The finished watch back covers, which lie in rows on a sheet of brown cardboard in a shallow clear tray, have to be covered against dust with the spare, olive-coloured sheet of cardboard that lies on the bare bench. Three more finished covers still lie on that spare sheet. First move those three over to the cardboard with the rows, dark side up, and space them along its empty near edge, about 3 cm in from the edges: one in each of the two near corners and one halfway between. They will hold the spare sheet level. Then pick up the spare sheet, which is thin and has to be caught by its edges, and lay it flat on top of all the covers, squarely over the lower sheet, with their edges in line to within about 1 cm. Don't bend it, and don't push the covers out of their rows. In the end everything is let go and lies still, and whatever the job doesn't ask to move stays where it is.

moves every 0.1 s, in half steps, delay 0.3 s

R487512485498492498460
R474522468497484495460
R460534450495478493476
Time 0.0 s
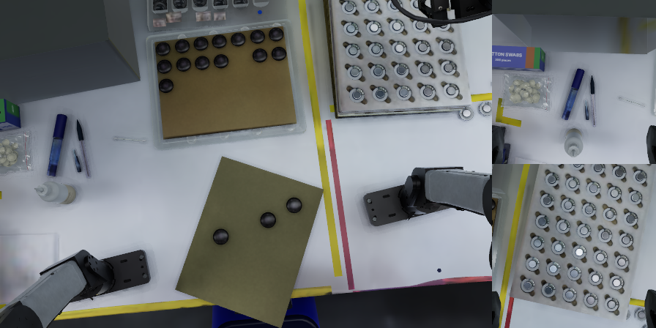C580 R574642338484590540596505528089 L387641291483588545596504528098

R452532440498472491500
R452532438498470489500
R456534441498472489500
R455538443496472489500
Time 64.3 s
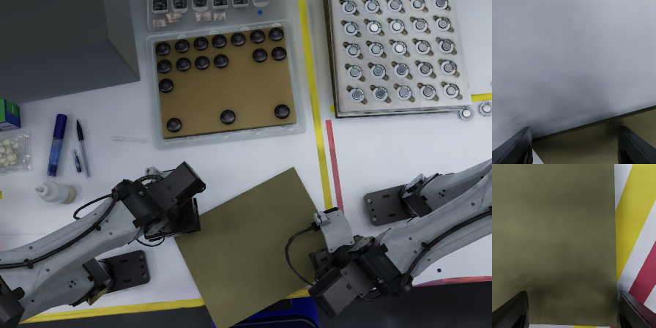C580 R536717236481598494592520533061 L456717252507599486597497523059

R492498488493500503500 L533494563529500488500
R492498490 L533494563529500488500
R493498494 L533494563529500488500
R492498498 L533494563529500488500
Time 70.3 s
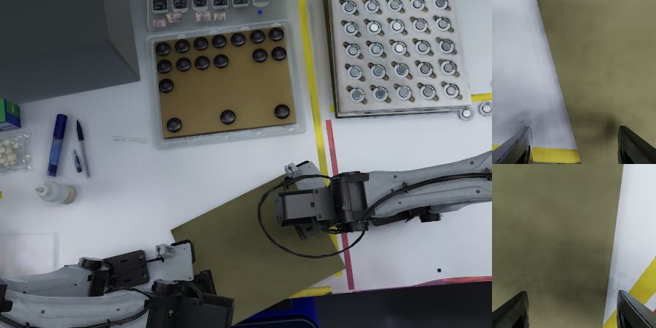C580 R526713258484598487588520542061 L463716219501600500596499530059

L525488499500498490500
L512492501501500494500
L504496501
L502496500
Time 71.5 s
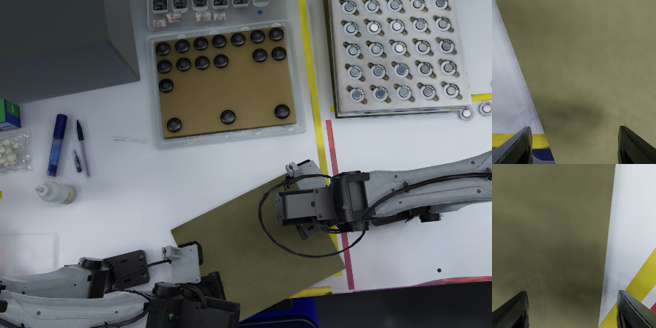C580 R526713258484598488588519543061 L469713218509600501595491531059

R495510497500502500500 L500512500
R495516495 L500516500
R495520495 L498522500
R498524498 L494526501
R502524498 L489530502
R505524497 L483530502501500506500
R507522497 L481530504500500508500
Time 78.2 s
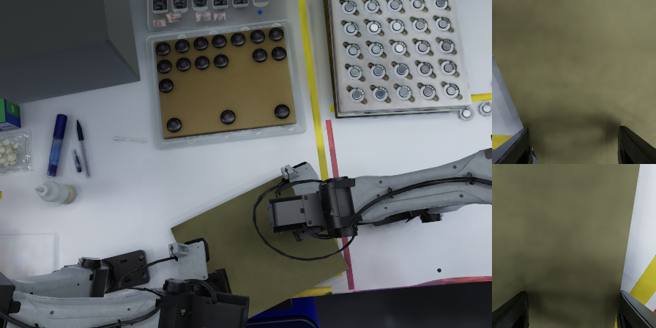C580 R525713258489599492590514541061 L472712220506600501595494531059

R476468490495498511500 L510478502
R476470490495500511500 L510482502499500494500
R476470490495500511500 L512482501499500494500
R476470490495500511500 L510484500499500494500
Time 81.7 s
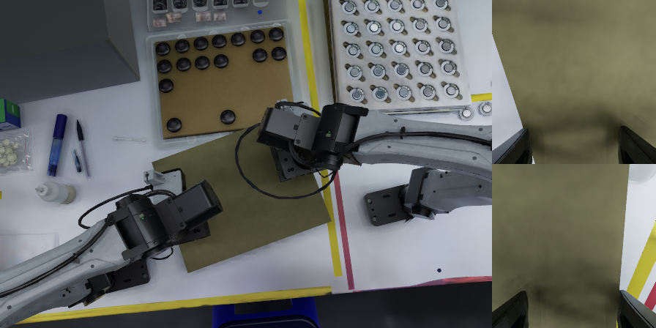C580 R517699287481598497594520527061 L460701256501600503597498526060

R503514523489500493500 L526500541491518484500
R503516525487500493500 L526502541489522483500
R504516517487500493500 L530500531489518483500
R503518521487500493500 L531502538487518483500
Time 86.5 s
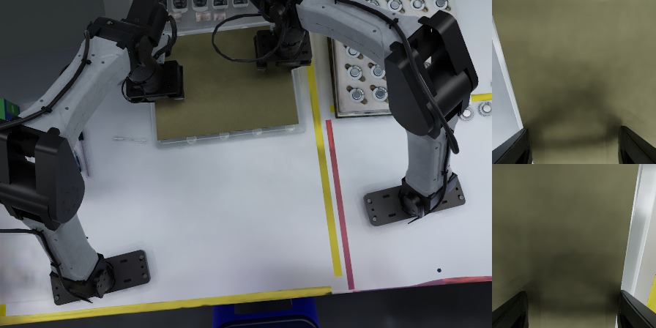C580 R511707337484598493598516508061 L448706319505600496599496509060

R488494508503500505500 L514494511504500493500
R488494508505500505500 L514494511504500493500
R488494508505500505500 L512494511504500493500
R488494510505500505500 L512494511506500493500
R488494510505500505500 L512494511506500493500
R488494510505500505500 L512494511504500493500
R488494510505500505500 L512494511506500493500
R488494510505500505500 L514494511506500493500
R489498514505500505500 L511498517506500493500
R490502518505500505500 L509502523506500493500
R490508524505500505500 L508506528506500493500
R491512529505500505500 L507510534506500493500
R491514533505502505500 L505506540508500494500
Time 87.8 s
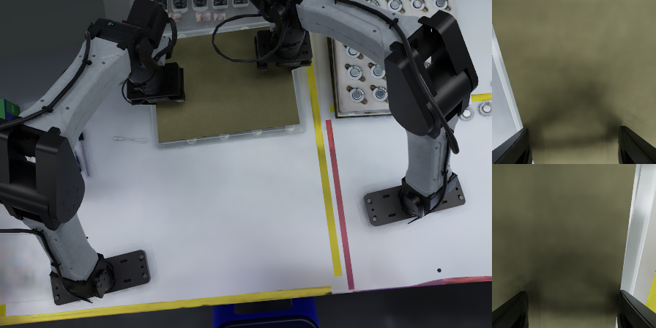C580 R511707337484598492598516509061 L449707318506600494599495509060

R490510537506502508500 L504500546512500494500
R488502534506504508500 L503492544514500493500
R489502532508504508500 L503492542513500495500
R487504530506502508500 L502496537513500495500
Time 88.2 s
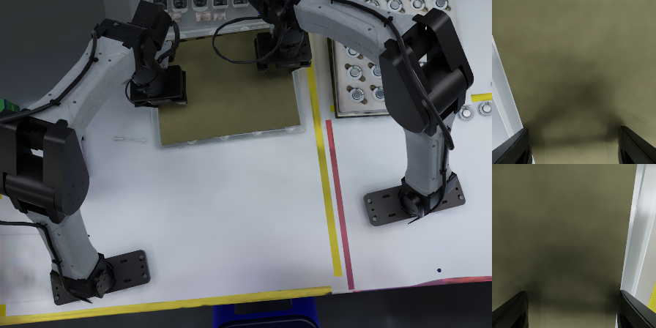C580 R511710338486599491598515509061 L449711318506599491599495510060

R488506528506502508500 L502500537513500495500
R488512526506502508500 L502504535513500495500
R488506524506502508500 L502502535513500495500
R488504524506502508500 L503502533512500494500
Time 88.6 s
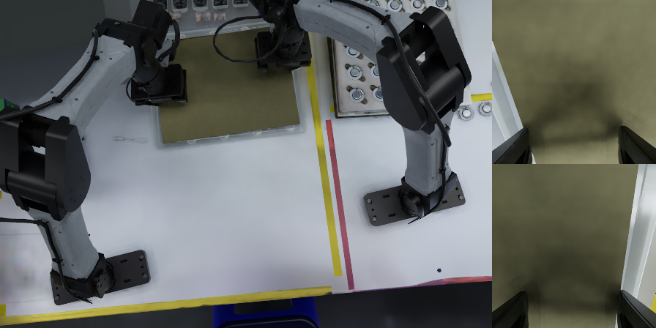C580 R511711339486599491598515509061 L449712319506599491599494509060

R489502522506504508500 L503502533512500494500
R489502522506502508500 L503502533512500494500
R489502522506504508500 L503502533512500494500
R489502522506504508500 L503502533512500494500
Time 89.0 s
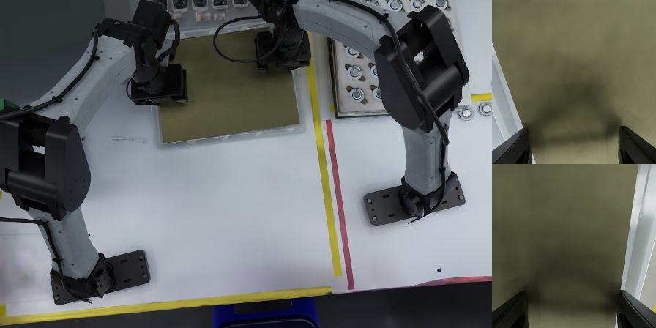C580 R511712339485599491598515509061 L449712319507599492599494509060

R489502522506504508500 L503502533512500494500
R489502522506502508500 L503502533512500494500
R489502522506502508500 L503502533512500494500
R489502522506504508500 L503502533512500494500
R489502522506504508500 L503502533512500494500
R489502522506504508500 L503502533512500494500
R489502522506502508500 L503502533512500494500
R489500522506502508500 L503498533512500494500
R489496522506502508500 L503496533512500494500
R489492522506504508500 L503490533512500494500
R489488522506504508500 L503486533512500494500
R489484522506504508500 L503482533512500494500
R489480522506502508500 L503478533512500494500
R489480522506502508500 L503478533512500494500
R489480522506502508500 L503480533512500494500
R489480522506504508500 L503482531512500494500
R489480522506504508500 L503482531512500494500
R490482518505502507500 L504484528511500496500
R491488512503502505500 L506490520509500496500
R492490506 L507494514507500497500
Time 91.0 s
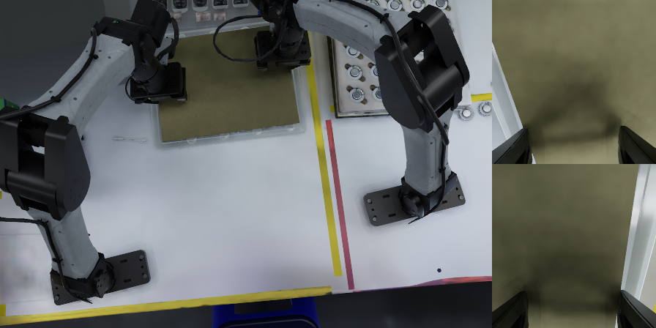C580 R511711340484598492598516509061 L449711321507600493599494509060

R492492506 L507494514507500497500
R492492506 L505494513507500497500
R492492506 L507494514507500497500
R492492506 L507494514507500497500
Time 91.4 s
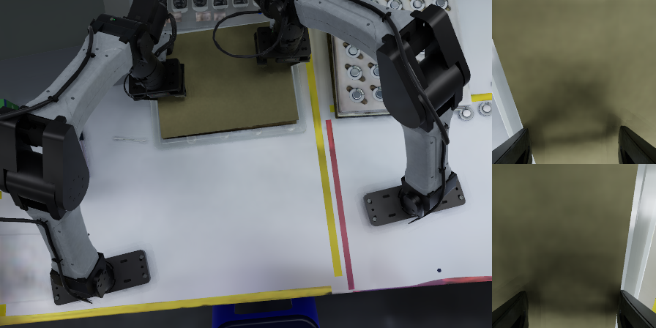C580 R511710341484598493598517509061 L448710322507600494599493510060

R492494506 L505494513507500497500
R492494506 L507494514507500497500
R492494506 L507494514507500497500
R492494506 L505494513507500497500
R492494506 L505494513507500497500
R492494506 L507494514507500497500
R493496503 L507496514505500497500
R492498498 L505498513
R493502496500500502500 L507502514
R495506497 L507506514
R493510496 L507508514502500498500
R493512496498498500500 L507510514
R493514496 L505508513
R493518496 L506504512
R493516496 L506504512
R493512496 L506502512
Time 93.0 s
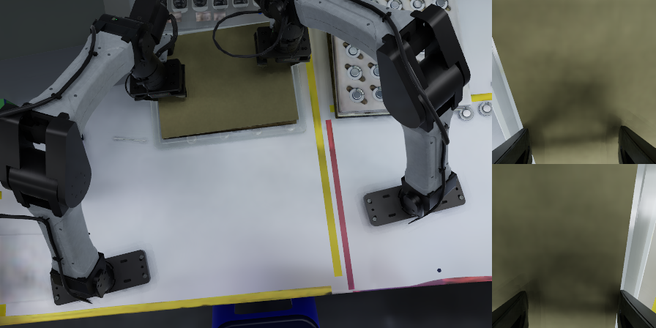C580 R511710341484598493598516509061 L448712322507600493599494510060

R493512496 L506502512
R493512496 L506502512
R493512496 L506502512
R493510496 L506502512
R495508497 L506502512
R495506497 L506502512
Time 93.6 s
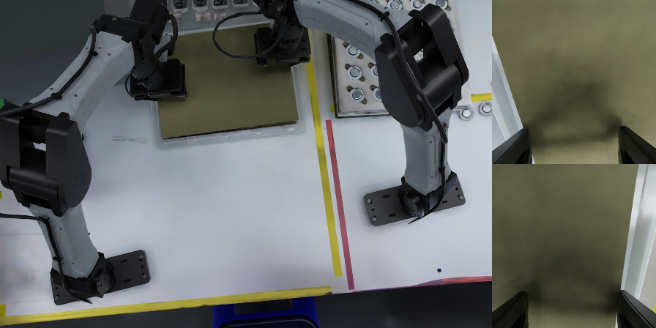C580 R511711341485599492598516508061 L448712322507600493599494510060

R495506497 L506504512
R495506497 L506502512
R495506497 L506502512
R495506497 L506502512
R495506497 L506504512
R495506497 L506502512
R495506497 L506502512
R495506497 L506502512
R495504497500500502514 L506502510502500498515
R495504497500500502514 L506502508502500498515
R498502498500500500521 L502502502504500501521
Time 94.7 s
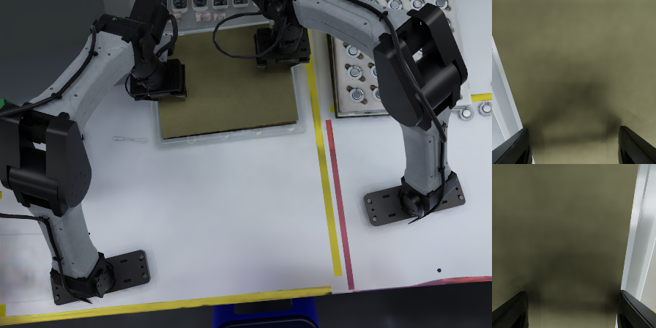C580 R511712341485599492598516508061 L449712322507600493599494510060

R506502499499502496514 L495502493501500504514
R510500500499502494515 L492500488501500506512
R518498502500502492508 L484498480498500510505
R522498503500502492500 L482498480498498510500
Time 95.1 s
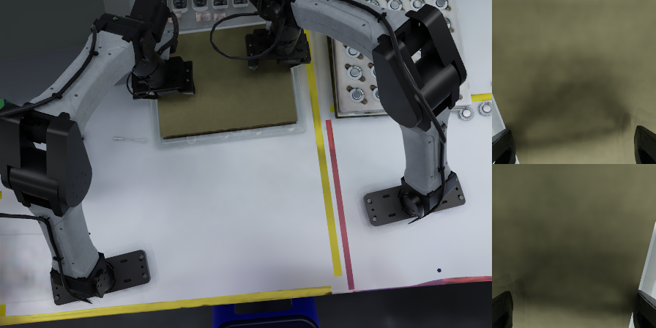C580 R507711340481598492597520510089 L452711324512599495599489509088

R524498503500504490500 L479500477496498509500
R524498503500504490500 L479498477496498509500
R524498503500504490500 L479498477495498511500
R526498504500504490500 L479496477495498511500
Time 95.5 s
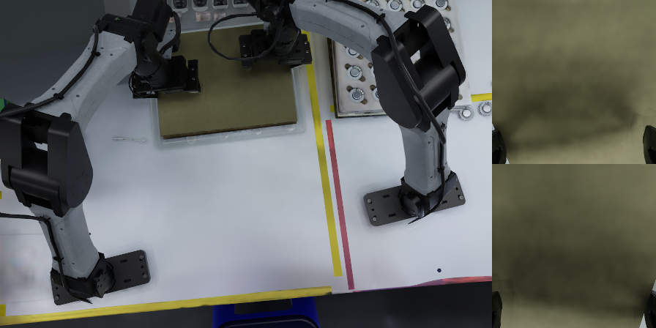C580 R506711340480598491597521510097 L452712324513599496599488508094

R524498503500504490500 L479496477495498511500
R524498503500504490500 L479496477495498511500
R524498503500504490500 L480496481495498511500
R523500505500504490500 L478494489498498510500
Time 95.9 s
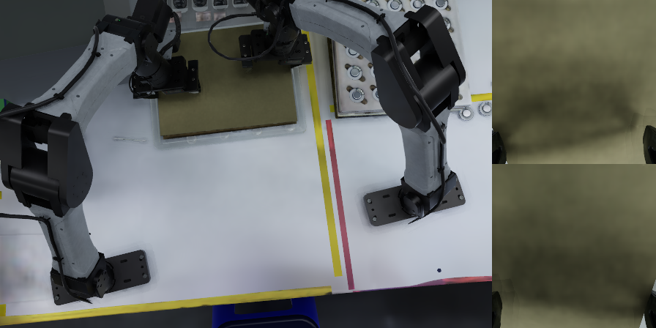C580 R506711340480598491597521510097 L452712324513599496599488508094

R521500507502502492500 L477494495498496510500
R519502506502502492500 L478496497500496508500
R519504506502502492500 L478498497498496508500
R517504506502502492500 L480500498498498508500
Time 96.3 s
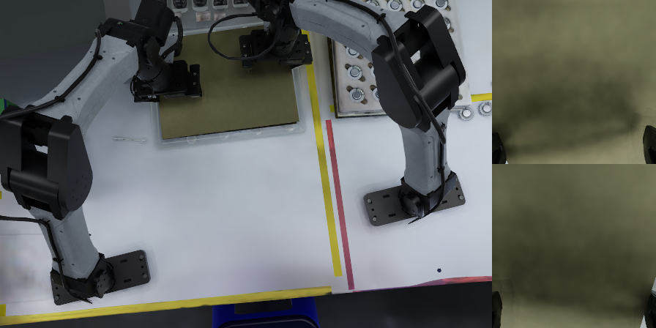C580 R507711340480598491597521510097 L453712322512599495599488507094

R516502504501502494500 L484504498499498506500
R512502501 L490504500
R508502500 L494502501
R507502497 L496502499
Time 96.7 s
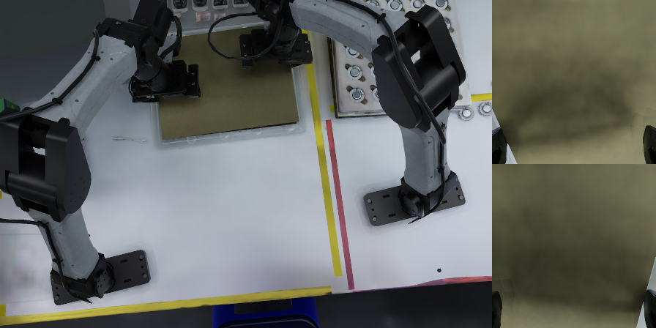C580 R507711340481598492598520510097 L452711321510599495599490507094

R504502499 L496502499
R504502499
hold
hold
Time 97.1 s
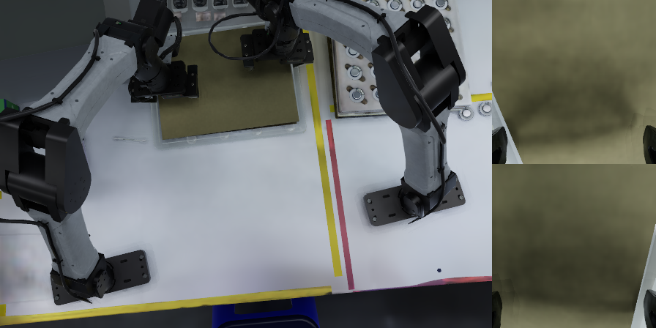C580 R508711340483598492598518510097 L451711321509599495599491507094

R501502496
R501502496
R501502496
hold
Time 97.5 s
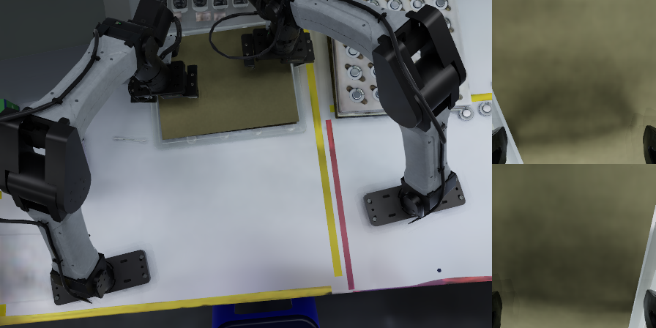C580 R508711341483598492598518510097 L451711321509599495599491508094

hold
hold
hold
hold
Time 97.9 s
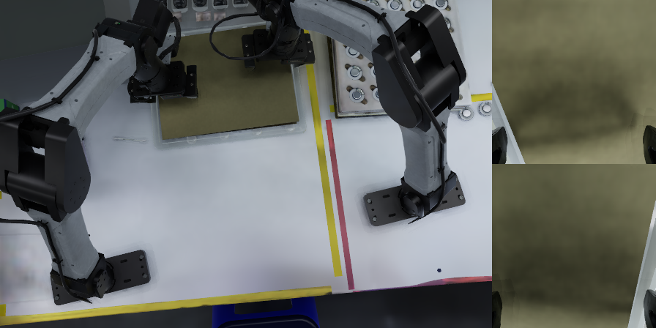C580 R509711340483598492598518509097 L451711321509599495599491508094

R502476500 L501478496
R508454502 L502456492
R515428499 L502430482
R518404500 L503410478
R526394494505498505500 L507404469
R533396483 L509406459
R539406474 L509416449
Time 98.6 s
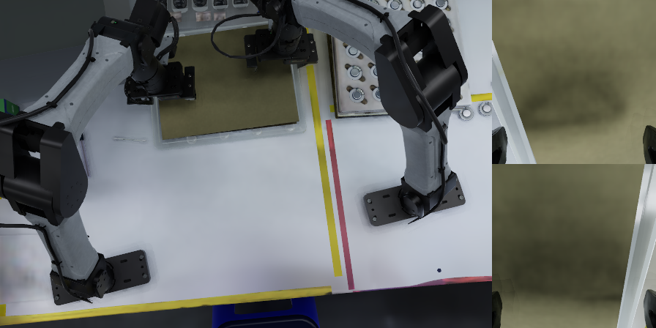C580 R511706339484598490598517508097 L450705318509599494599492508094

R540414468 L511424441
R538422469 L511436443
R535428471 L508444444
R523448481 L507466461493500503500
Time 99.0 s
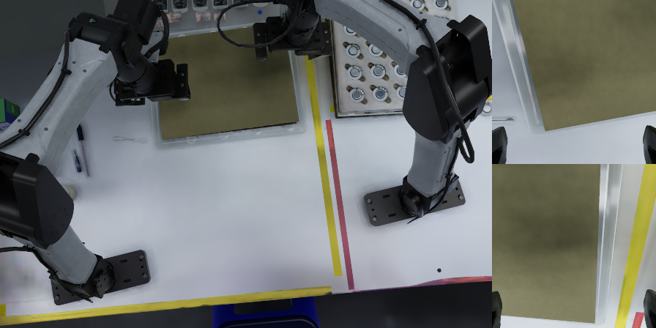C580 R517691336483598492598518508097 L450689312510599497599490508094

R513466489 L506486475493500503500
R503480497 L505498487
R500484502 L507500495
R499482504 L507498497
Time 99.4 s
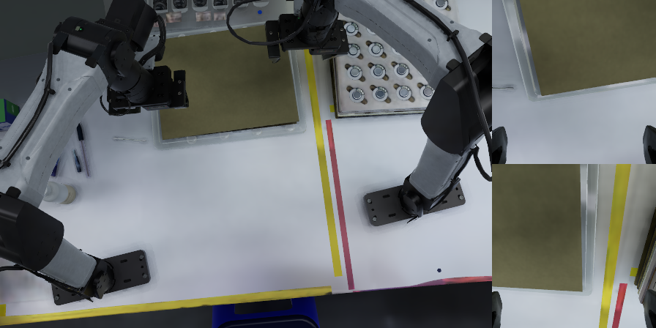C580 R520685333484598491598517508097 L451683306510599496599491508094

R497482503 L508500500
R497484503 L506498501
R497488503 L505498503
R500492502 L503498505
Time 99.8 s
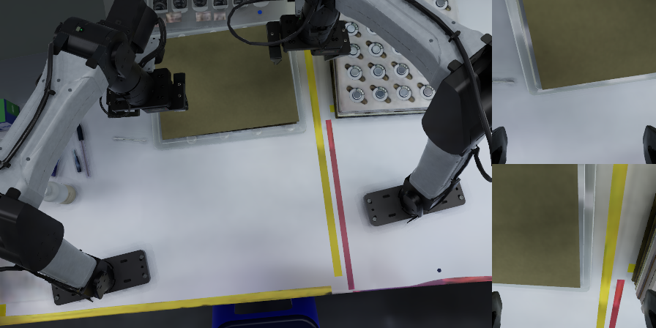C580 R520685333484598491598517509097 L451683305509599494599491508094

R500496502 L503502505
L502504502
L500504502
L500504502
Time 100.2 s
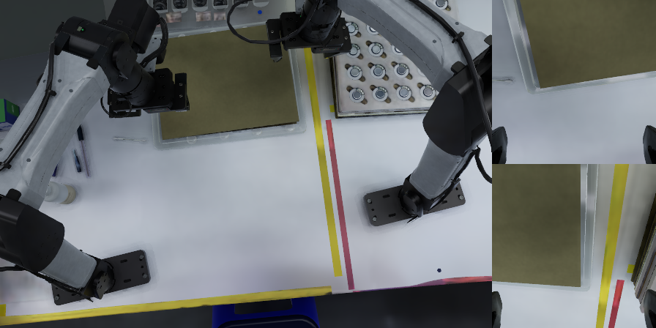C580 R520683333483598492598518510097 L451683305509599495599491508094

L500504502
L500504502
L500504502
hold
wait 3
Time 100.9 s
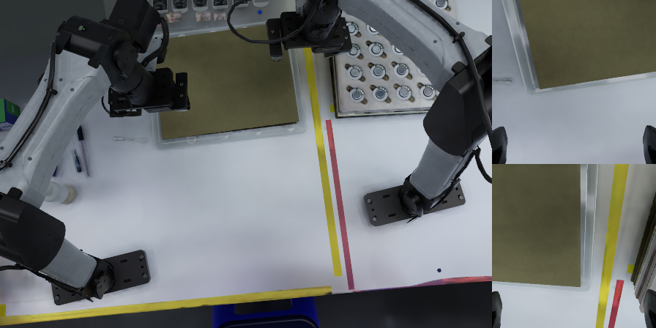C580 R520683333483598492598518510097 L452683306509599495599491508094

hold
hold
hold
hold
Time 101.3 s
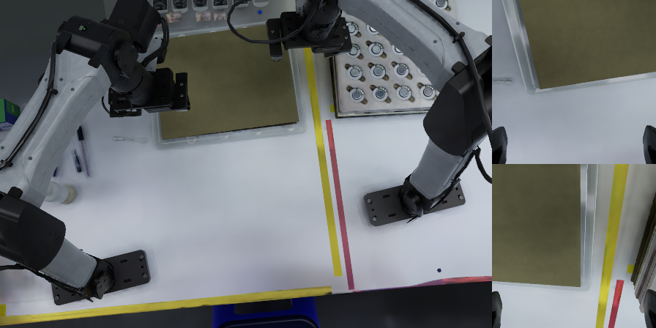C580 R520683333483598492598518510097 L452683306509599495599491508094

hold
hold
hold
hold
